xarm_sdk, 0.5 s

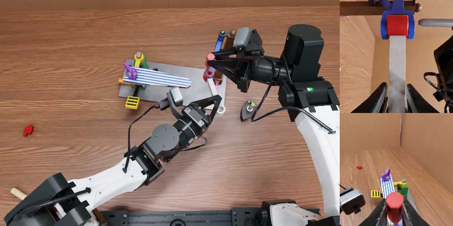R 353 -79 333, 37 89 -25, 93 -38 3, 17. L 285 -89 243, 68 -74 0, -1 -1 100, 20. Camera 27 32 912, 33 -1 -95, -2 -100 0
right.set_servo_cartesian([352.9, -78.9, 332.6, 172.7, -75.2, 74.8])
right.set_gripper_position(157)
left.set_servo_cartesian([285.0, -89.1, 242.7, 90.1, -0.6, 42.6])
left.set_gripper_position(179)

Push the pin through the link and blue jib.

right.set_servo_cartesian([351.8, -79.8, 329.2, 175.6, -75.2, 72.4])
right.set_gripper_position(4)
left.set_servo_cartesian([284.4, -88.4, 242.4, 90.0, -0.7, 42.6])
left.set_gripper_position(0)
